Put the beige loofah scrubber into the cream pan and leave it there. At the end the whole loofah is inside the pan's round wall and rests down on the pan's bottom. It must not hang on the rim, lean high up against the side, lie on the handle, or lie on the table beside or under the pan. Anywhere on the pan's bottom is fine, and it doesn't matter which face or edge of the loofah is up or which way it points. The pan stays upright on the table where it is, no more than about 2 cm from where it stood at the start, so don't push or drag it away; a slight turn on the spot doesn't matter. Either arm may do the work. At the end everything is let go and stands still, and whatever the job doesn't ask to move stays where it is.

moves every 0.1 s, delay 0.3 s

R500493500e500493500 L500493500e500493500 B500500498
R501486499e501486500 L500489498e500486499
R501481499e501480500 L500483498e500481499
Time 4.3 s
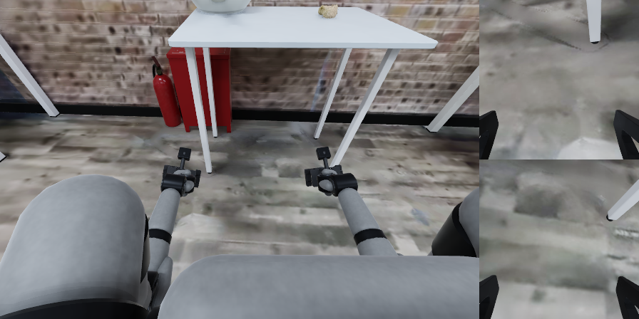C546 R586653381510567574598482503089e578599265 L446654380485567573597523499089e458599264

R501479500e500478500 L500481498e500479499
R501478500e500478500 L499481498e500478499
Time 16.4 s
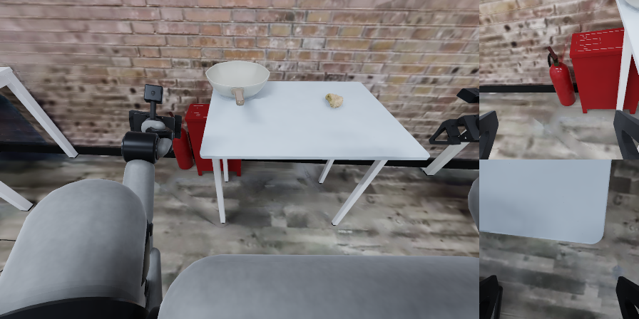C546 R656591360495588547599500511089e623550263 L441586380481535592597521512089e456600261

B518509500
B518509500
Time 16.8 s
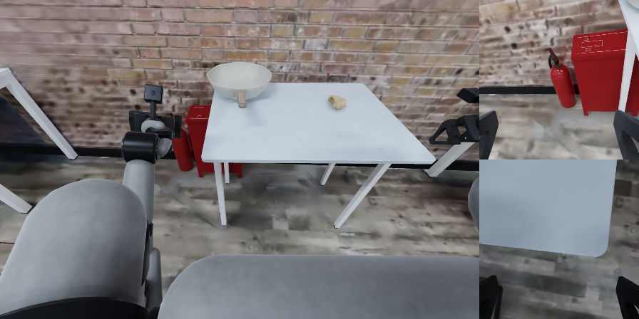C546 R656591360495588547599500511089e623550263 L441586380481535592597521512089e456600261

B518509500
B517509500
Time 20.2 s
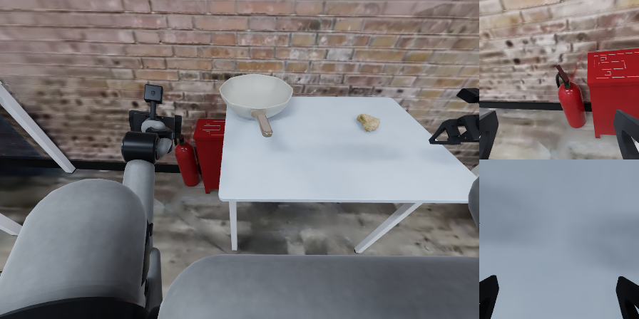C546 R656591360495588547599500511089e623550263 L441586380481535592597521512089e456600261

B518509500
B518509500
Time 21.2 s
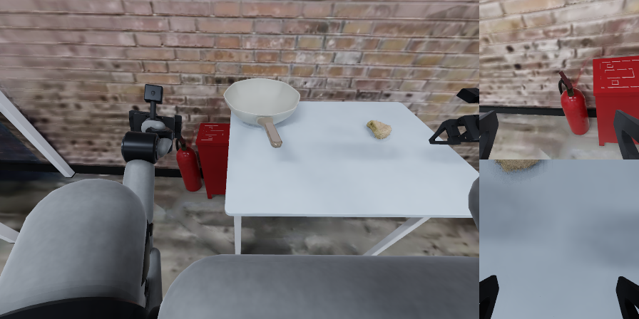C546 R656591360495588547599500511089e623550263 L441586380481535592597521512089e456600261

B518509500
B518509500
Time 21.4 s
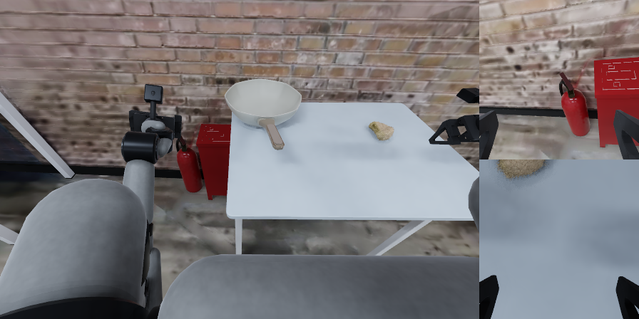C546 R656591360495588547599500511089e623550263 L441586380481535592597521512089e456600261

B518509500
B518509500
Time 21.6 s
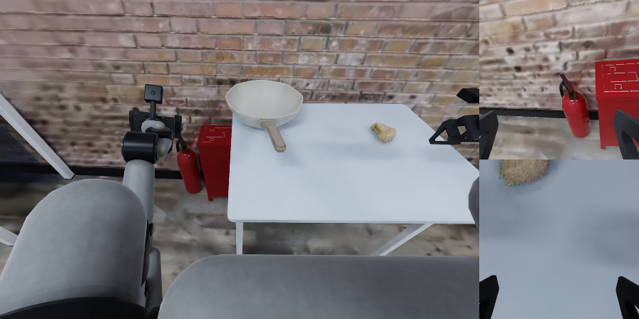C546 R656591360495588547599500511089e623550263 L441586380481535592597521512089e456600261

B518509500
B517509500
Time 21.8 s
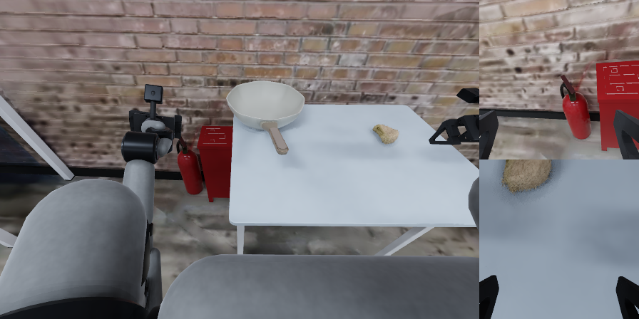C546 R656591360495588547599500511089e623550263 L441586380481535592597521512089e456600261

B517509500
B517508500
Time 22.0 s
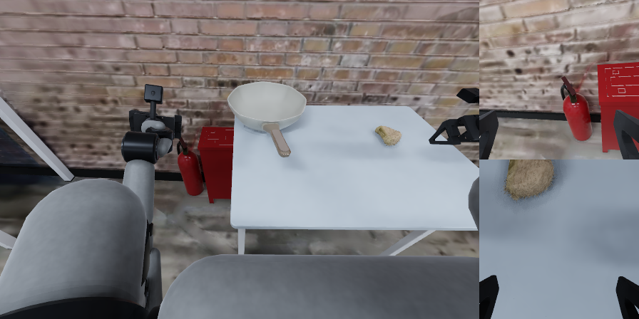C546 R656591360495588547599500511089e623550263 L441586380481535592597521512089e456600261

B518508500
B518508500
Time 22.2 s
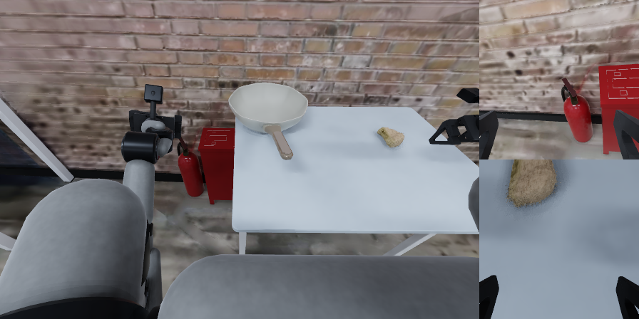C546 R656591360495588547599500511089e623550263 L441586380481535592597521512089e456600261

B518509500
B518509500
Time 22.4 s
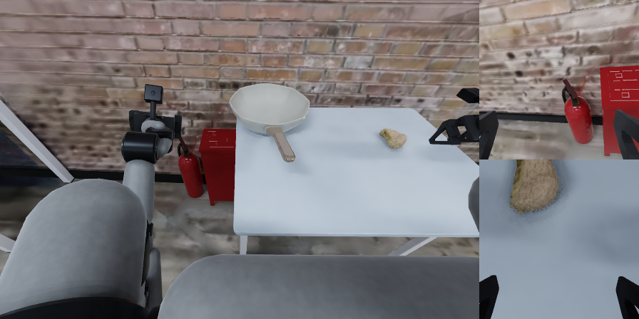C546 R656591360495588547599500511089e623550263 L441586380481535592597521512089e456600261

B518509500
B517509500
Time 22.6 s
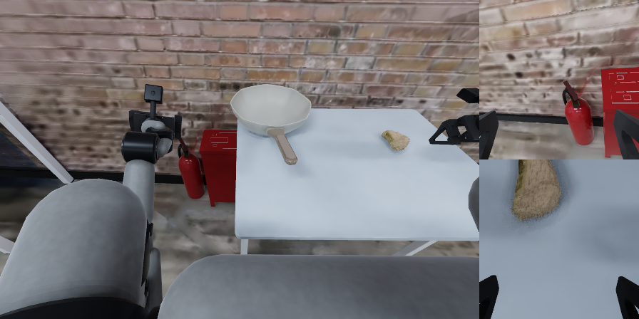C546 R656591360495588547599500511089e623550263 L441586380481535592597521512089e456600261

B517509500
B517509500
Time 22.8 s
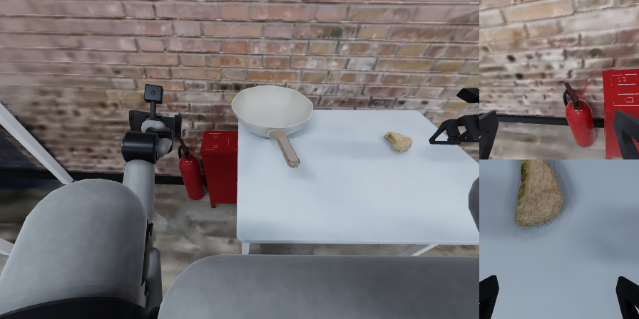C546 R656591360495588547599500511089e623550263 L441586380481535592597521512089e456600261

B518508500
B518508500
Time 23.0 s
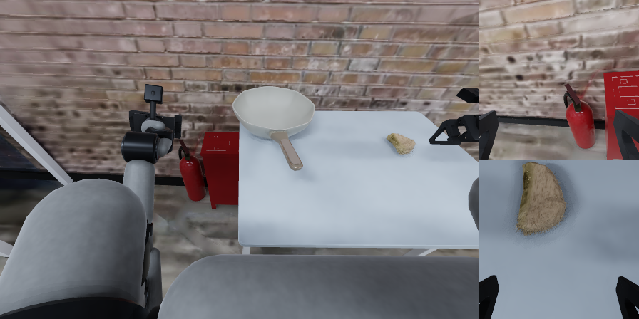C546 R656591360495588547599500511089e623550263 L441586380481535592597521512089e456600261

B518508500
B518509500
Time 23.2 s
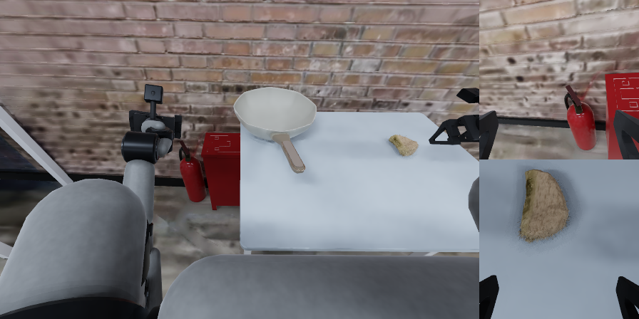C546 R656591360495588547599500511089e623550263 L441586380481535592597521512089e456600261

B518509500
B517509500
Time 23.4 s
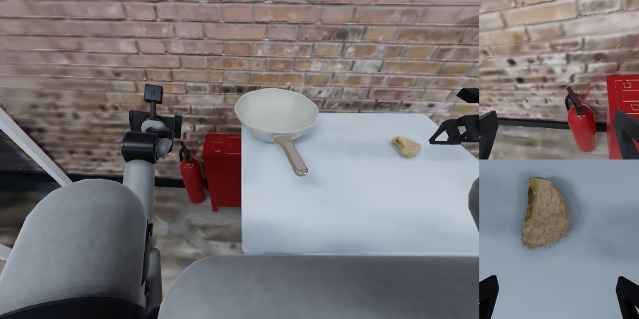C546 R656591360495588547599500511089e623550263 L441586380481535592597521512089e456600261

B517509500
B517509500
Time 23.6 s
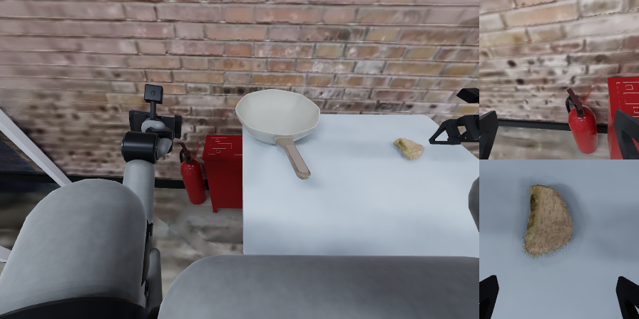C546 R656591360495588547599500511089e623550263 L441586380481535592597521512089e456600261

B513506500
B509504500
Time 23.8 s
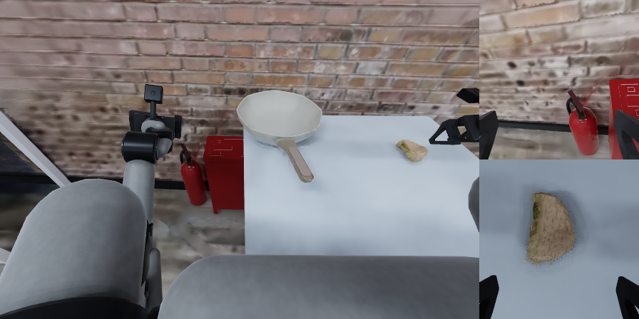C546 R656591360495588547599500511089e623550263 L441586380481535592597521512089e456600261

B505502500
hold
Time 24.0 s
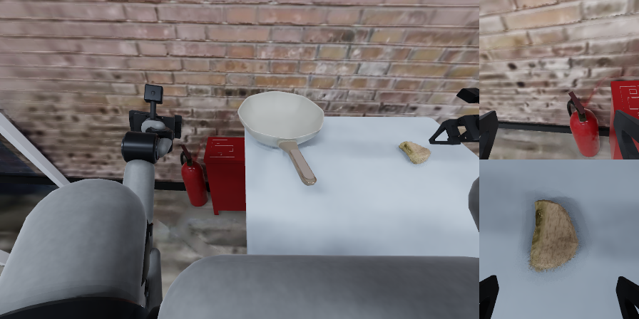C546 R656591360495588547599500511089e623550263 L441586380481535592597521512089e456600260

hold
hold
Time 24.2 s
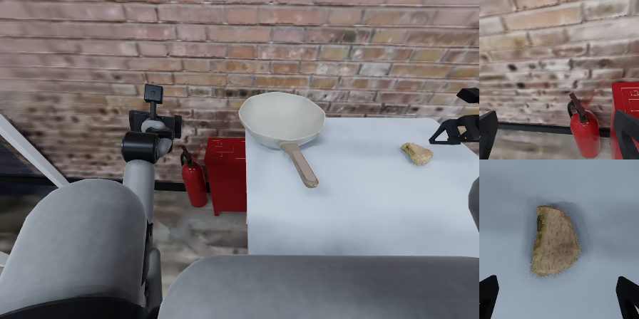C546 R656591360495588547599500511089e623550263 L441586380481535592597521512089e456600261

hold
R500504501497502500500
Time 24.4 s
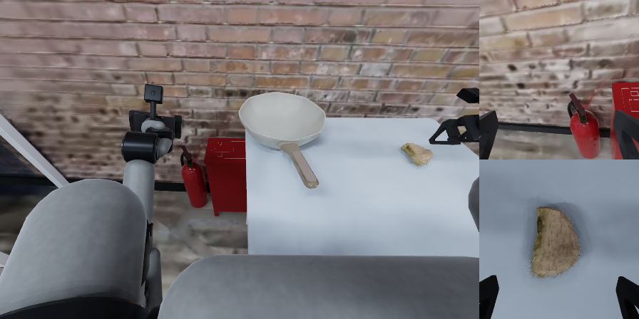C546 R656591360495588547599500511089e623550264 L441586380481535592597521512089e456600261

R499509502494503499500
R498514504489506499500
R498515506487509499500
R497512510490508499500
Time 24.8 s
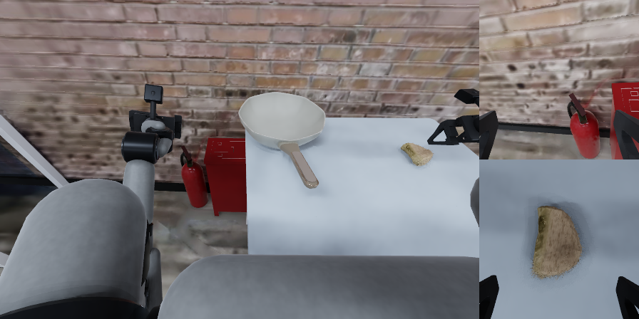C546 R655594361495590543599501510089e622549266 L441586380481535592597521512089e456600261

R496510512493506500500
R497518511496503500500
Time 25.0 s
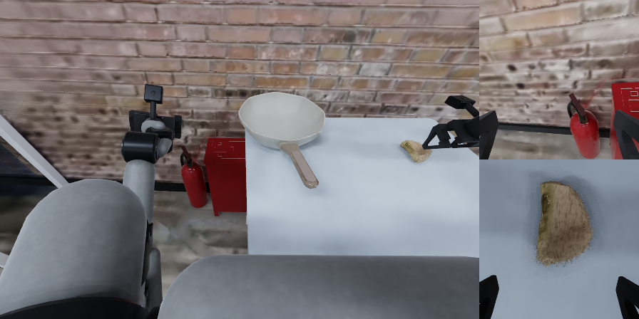C546 R655599360498595533600501504089e620547272 L441586380481535592597521512089e456600261

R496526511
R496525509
